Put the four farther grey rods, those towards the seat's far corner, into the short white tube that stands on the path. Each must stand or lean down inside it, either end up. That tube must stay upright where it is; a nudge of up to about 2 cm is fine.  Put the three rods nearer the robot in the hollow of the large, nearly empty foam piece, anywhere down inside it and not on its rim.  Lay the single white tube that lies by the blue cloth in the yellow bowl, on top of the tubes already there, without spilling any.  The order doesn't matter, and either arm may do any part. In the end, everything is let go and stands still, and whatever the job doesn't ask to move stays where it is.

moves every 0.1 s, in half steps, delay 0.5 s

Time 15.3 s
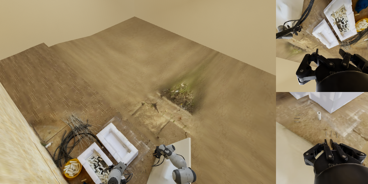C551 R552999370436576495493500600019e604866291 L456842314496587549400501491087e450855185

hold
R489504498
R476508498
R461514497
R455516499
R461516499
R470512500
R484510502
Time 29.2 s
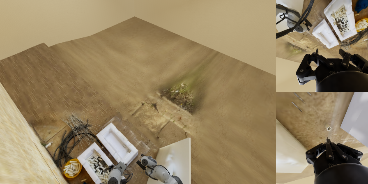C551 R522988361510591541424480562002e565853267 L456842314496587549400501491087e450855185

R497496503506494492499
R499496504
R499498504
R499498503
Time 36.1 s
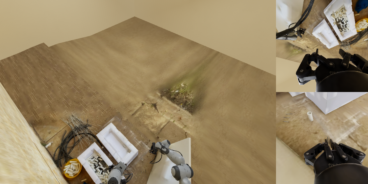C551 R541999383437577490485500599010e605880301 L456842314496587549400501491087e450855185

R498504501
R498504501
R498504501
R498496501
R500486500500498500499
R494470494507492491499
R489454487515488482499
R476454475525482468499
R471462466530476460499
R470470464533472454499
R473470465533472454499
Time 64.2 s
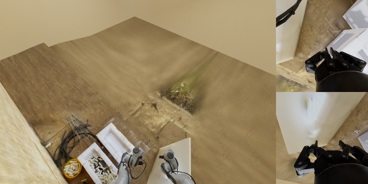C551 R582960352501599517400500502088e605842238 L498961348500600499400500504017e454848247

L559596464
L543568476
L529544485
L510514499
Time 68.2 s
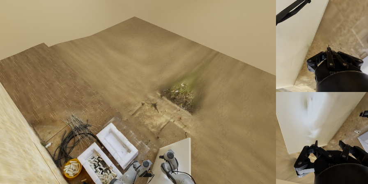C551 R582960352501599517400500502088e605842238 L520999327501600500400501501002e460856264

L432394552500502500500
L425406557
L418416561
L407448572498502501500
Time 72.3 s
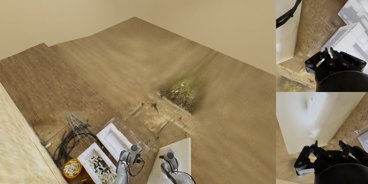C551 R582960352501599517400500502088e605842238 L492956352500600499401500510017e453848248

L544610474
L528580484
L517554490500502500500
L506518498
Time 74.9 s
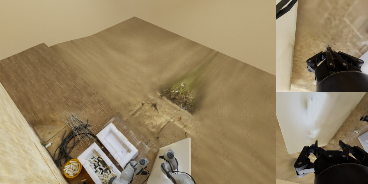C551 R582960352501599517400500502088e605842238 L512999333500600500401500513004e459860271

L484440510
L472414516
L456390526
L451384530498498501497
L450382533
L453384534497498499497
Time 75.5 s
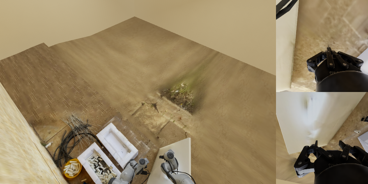C551 R582960352501599517400500502088e605842238 L511999334500600501401500513003e458858268

L451386535
L448388538
L436408546497498499497
L428426553
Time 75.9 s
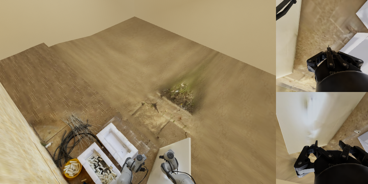C551 R582960352501599517400500502088e605842238 L502983341499600501401499512003e455851255

L412464568
L404484577497498499497
L399506581
L399512581
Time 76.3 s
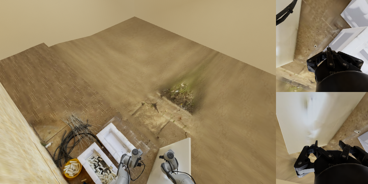C551 R582960352501599517400500502088e605842238 L491959349500600501401500510003e453847245

L402524577500498500497
L405536574
L415548571
L418550568
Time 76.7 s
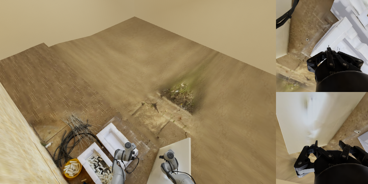C551 R582960352501599517400500502088e605842238 L472952363500600500400500508003e449849251

L439534549500500500497
L461520533
L490504514
hold
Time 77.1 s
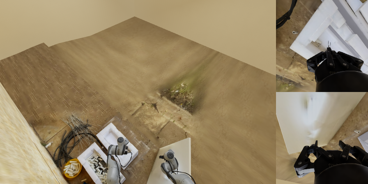C551 R582960352501599517400500502088e605842238 L451958379500600500400500507003e443855264

hold
hold
hold
hold
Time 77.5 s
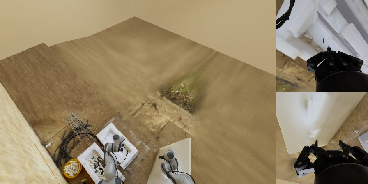C551 R582960352501599517400500502088e605842238 L439965388500600500400500506003e438861273

L500520500
L500544500
L500586500
L501610502
L503596501
L501568504
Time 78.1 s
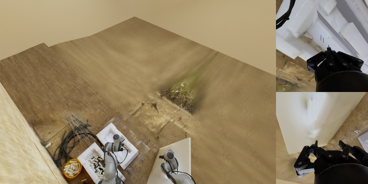C551 R582960352501599517400500502088e605842238 L440966388500600500400500506003e438862275

L499528503
L498516501
L500508500500498500514
L500506500500498500514
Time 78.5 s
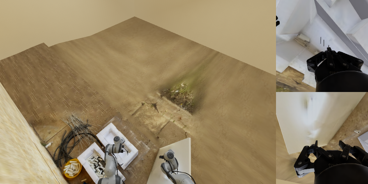C551 R582960352501599517400500502088e605842238 L440983387500600499400500507003e437866279

L501502502500500500514
L501500502500500500505
hold
hold
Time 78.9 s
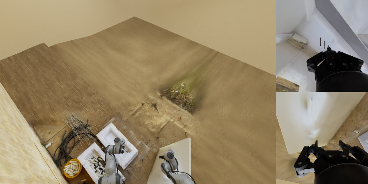C551 R582960352501599517400500502088e605842238 L440990388500600500400500506003e436869282

hold
L500488500
L499474498500502500500
L493434492499510498518
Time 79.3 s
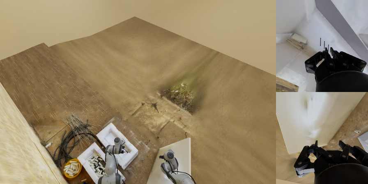C551 R582960352501599517400500502088e605842238 L440990388500600499400500506018e436869282

L486402486499516498518
L477376476497520497515
L473374471497524497506
L461394461496526495500
L445412452496528495500
L421450433496528495500
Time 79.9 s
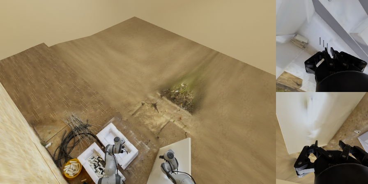C551 R582960352501599517400500502088e605842238 L439982387500600499401500511025e437866279

L411476423498526494500
L401498414499526496500
L400500415501526496500
L401500412499526496500
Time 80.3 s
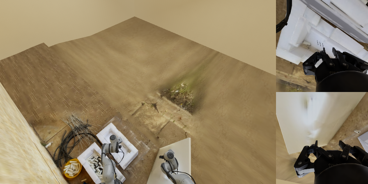C551 R582960352501599517400500502088e605842238 L431957381501600497404502529036e436857267

L401502412499526496500
L400504415499526496500
L400502415499526496500
L400500415499526496500
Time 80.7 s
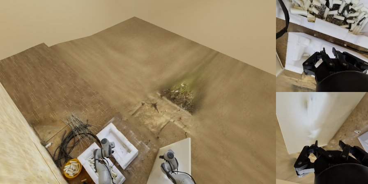C551 R582960352501599517400500502088e605842238 L411952365503600494412505547036e435852257

L401500414499528496500
L400500415497528499500
L399502413497526499500
L400502415497526497500
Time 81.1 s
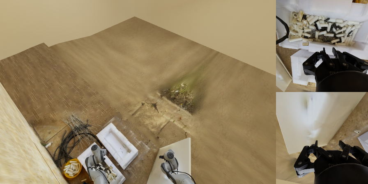C551 R582960352501599517400500502088e605842238 L389952347504600492423508563036e434849249

L400502415497526497500
L399510419497528497500
L402520422497528497500
L417554434499526496500
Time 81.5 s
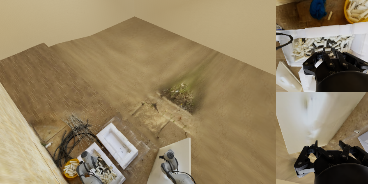C551 R582960352501599517400500502088e605842238 L368952329504599490437511577036e431848244

L427580443499526498500
L447612459497526499500
L456622467497526499500
L469620477499526498500
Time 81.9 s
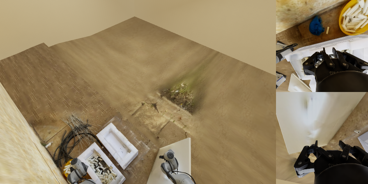C551 R582960352501599517400500502088e605842238 L347953312504599487454514588036e427849243

L472616480499524498500
L483582487500518500500
L490556495500512500500
L497518499
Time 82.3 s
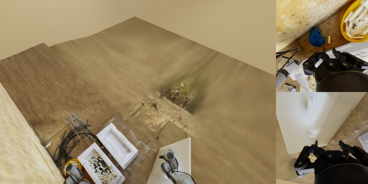C551 R582960352501599517400500502088e605842238 L333971300504599484472517595036e417853247

hold
hold
hold
L494514506
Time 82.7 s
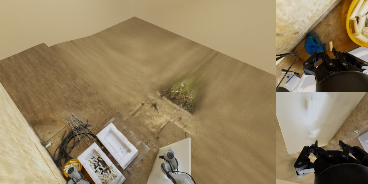C551 R582960352501599517400500502088e605842238 L328992297503598483487518598036e408860253

L490530514500502500500
L487548517
L490554514500502500500
L494548506
L498542501
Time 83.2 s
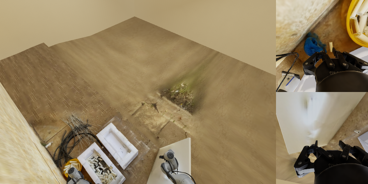C551 R582960352501599517400500502088e605842238 L328994297503598483488518598036e406861254

L498534501
L498530501
L498518501
L498512501
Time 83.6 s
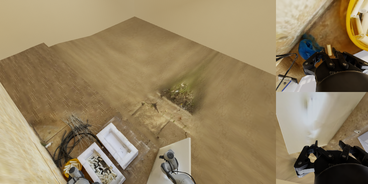C551 R582960352501599517400500502088e605842238 L327999299503598483490518598036e402866257

L498504501500500500464
L498504501500500500464
L498504501500500500466
L500504500500500500476
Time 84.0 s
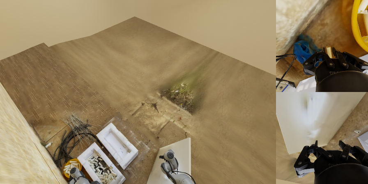C551 R582960352501599517400500502088e605842238 L327999299503598483490518598036e400869259

L500502500500500500479
L500502500500500500479
L500490500500500500479
L500478500
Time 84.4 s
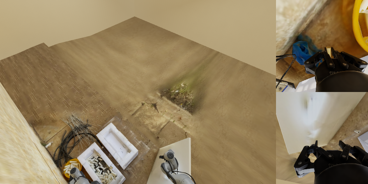C551 R582960352501599517400500502088e605842238 L326999299502598483490517598021e399869260

L498456505499488503490
L496444508499474503490
L493444515501456504490
L488450521501442504490
L485456524501434504490
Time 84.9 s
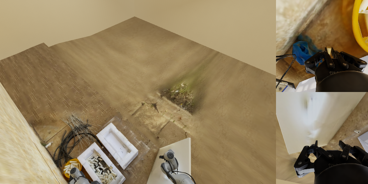C551 R582960352501599517400500502088e605842238 L326999299502598483490517598021e399869260

L486456526501434504490
L484456527502434506490
L481458524502432506490
L476462528502434506490
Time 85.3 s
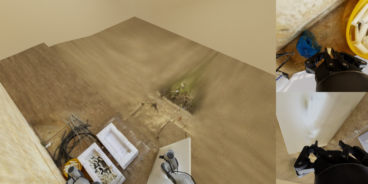C551 R582960352501599517400500502088e605842238 L324999302503599484465516592021e403866258

L472468529501434504490
L467482533499434504490
L462490537500434506490
L459496540502432506490
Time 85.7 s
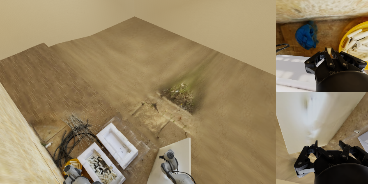C551 R582960352501599517400500502088e605842238 L321990307506599488424512564020e404865259

L460498538502432506490
L460502536502434506490
L461506539500434506490
L465514538502434506490
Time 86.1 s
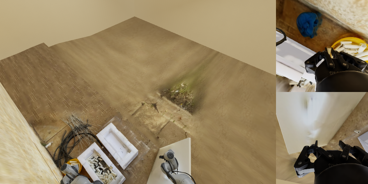C551 R582960352501599517400500502088e605842238 L314984313507599492402508520020e403867261

L462518537502434506490
L468528530502442506490
L474536528501450504490
L485536518501470502490
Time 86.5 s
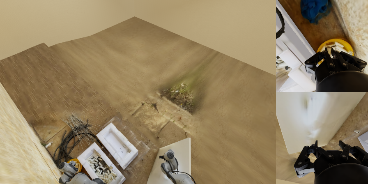C551 R582960352501599517400500502088e605842238 L306984320504600497405503470020e400873266

L491528510501488502490
L497512503
hold
hold
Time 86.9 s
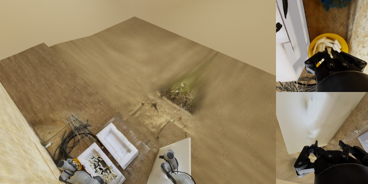C551 R582960352501599517400500502088e605842238 L299988327501600499427500431020e397881271

hold
L500506500
L501510496
L501514496
